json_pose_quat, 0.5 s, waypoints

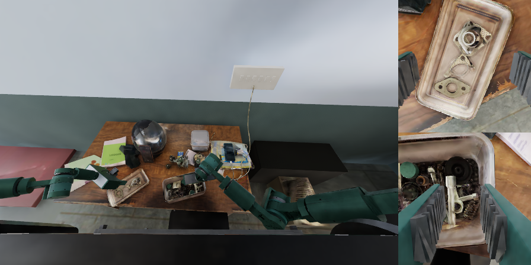R 308 4 142, 25 4 -97, 19 -98 1, 27. L 304 458 150, 23 -13 -96, -52 -86 -1, 75. Base. Camera 61 -1 904, 61 0 -79, 0 -100 0
{"right": {"position": [0.308, 0.004, 0.142], "rotation": [0.009, -0.987, -0.092, -0.129], "gripper": 0.027}, "left": {"position": [0.304, 0.458, 0.150], "rotation": [0.033, 0.955, -0.267, 0.128], "gripper": 0.075}, "base": [0.000, 0.000, 0.000]}

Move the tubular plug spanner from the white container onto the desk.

{"right": {"position": [0.302, 0.021, 0.084], "rotation": [0.010, -0.987, -0.096, -0.131]}, "left": {"position": [0.304, 0.461, 0.154], "rotation": [0.032, 0.954, -0.268, 0.130], "gripper": 0.076}}
